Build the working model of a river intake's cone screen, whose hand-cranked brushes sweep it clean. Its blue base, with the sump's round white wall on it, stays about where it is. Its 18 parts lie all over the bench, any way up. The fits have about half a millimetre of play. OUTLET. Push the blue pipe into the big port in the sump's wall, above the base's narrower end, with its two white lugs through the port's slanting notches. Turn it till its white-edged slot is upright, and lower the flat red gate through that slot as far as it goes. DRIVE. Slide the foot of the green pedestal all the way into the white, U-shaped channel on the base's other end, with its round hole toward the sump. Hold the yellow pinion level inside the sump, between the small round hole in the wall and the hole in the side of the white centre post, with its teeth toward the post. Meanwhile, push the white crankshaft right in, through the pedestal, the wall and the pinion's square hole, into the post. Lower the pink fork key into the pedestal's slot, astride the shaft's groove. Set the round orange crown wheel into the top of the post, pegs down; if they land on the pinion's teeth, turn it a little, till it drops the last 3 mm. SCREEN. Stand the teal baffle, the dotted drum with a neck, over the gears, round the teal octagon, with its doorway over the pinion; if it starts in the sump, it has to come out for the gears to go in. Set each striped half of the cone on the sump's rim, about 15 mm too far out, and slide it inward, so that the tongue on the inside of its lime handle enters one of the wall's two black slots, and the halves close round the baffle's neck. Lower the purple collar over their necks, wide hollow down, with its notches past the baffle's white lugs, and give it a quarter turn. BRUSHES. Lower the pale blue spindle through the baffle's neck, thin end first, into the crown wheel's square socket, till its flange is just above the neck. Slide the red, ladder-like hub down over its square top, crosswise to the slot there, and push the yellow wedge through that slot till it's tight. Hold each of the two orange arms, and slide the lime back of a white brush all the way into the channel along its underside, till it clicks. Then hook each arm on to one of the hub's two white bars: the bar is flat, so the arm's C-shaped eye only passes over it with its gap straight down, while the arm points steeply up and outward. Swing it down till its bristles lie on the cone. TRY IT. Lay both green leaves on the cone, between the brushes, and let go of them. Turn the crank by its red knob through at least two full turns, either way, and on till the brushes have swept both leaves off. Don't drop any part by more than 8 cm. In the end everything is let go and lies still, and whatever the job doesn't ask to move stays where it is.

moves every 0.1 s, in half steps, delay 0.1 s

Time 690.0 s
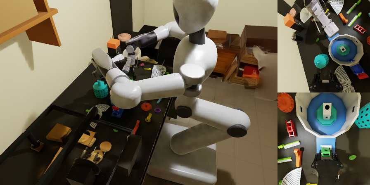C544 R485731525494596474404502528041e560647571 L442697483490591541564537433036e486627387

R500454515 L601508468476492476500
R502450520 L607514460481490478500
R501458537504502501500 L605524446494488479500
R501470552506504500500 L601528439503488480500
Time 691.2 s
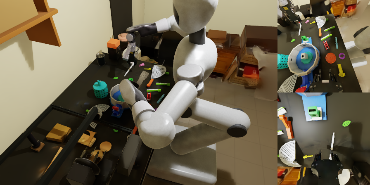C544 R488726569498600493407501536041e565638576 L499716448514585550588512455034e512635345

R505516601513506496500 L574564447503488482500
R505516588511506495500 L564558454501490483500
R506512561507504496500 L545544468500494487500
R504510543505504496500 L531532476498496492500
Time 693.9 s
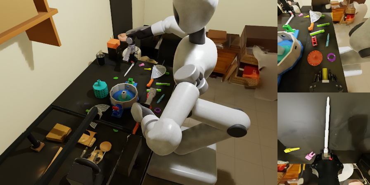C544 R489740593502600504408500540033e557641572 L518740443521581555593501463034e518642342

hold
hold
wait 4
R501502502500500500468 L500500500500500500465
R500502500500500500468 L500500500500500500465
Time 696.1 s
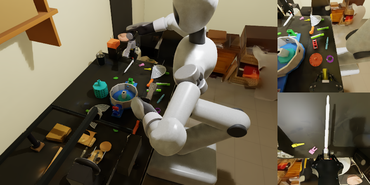C544 R489729592500600505409498541018e562635575 L518729443522581554593499463020e519639341

R512480490509496524490 L463458557503498489490
R512486486509496531490 L453468572502496485490
R520492484511494536490 L445470589501496481490e434548567
R522496481512494540490 L440470599499496477490e433554583
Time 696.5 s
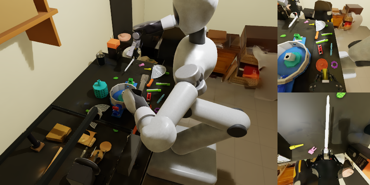C544 R490725590480597512410477537018e577633580 L510721454529579554593490466020e511642348

R527500479512494540490 L440470606503494474490
R526498482513494538490 L439470604503494474490
R528500481513496536490 L436470602501494477490
R526502482510496535490 L438468602499494477490
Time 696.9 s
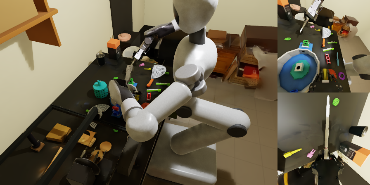C544 R492724587454587519419450530018e595633582 L499717471539574555592474469020e500650363

R528506481509496531490 L444468598500496479490
R526506482511496530490 L446468593502496479490e471512607
R524504482510496528490 L452474583501494481490e480508600
R524506482510496526490 L457482573502494485490
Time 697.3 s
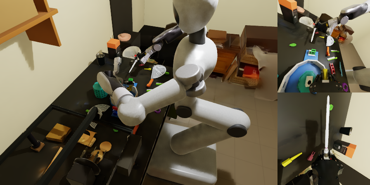C544 R496723583430567525436426521018e605633580 L486712492549566557587458474020e491652387

R517510480509496524490 L468494555500498487490
R516516476506496521490 L479506542501498489490
R507528467504496513490 L488528529500498494490
R501540462502498508490 L495544518
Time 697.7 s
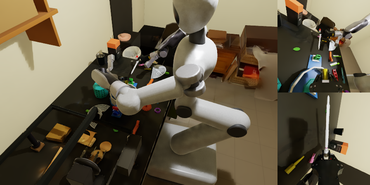C544 R498724579419552527451414515018e605634580 L480712502553562558584451476020e489653401

R495538462 L500546508
R495534468 L503536503
R495516485 L502518501
R498506494e504510499 L504506501e498492507
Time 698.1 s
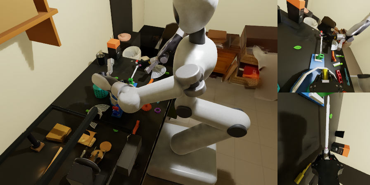C544 R498730573417549527453413514018e599638581 L479720503553562558584450476020e491656406

Re508506498 Le497490505
R503502503 L499496502
R502500506 L499494504
R500498506 L501494504
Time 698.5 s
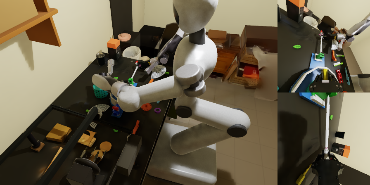C544 R498731572417549526453413514018e599639581 L479721503553562558583450476020e490655407

R499498502 L501494504
L501496502
hold
hold
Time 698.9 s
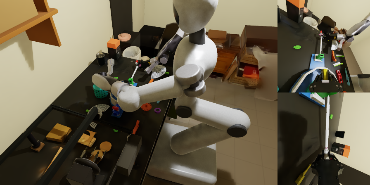C544 R498731572417549526453413514018e599639581 L479721503553562558583450476020e490655407

hold
L498502501
R500500500501500504490 L498504501
R502498499502498506490 L497506503499500498490
L496506501
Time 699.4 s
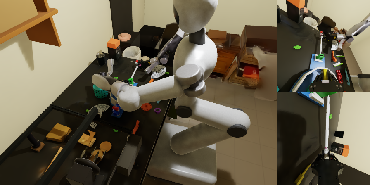C544 R497731572416548526454412513018e599639581 L479721504554561558583450476020e490655408

R501500498 L498508501
R499500496 L500508500
R498500494 L502510499e498492507
R498500492 L501512498e498490507
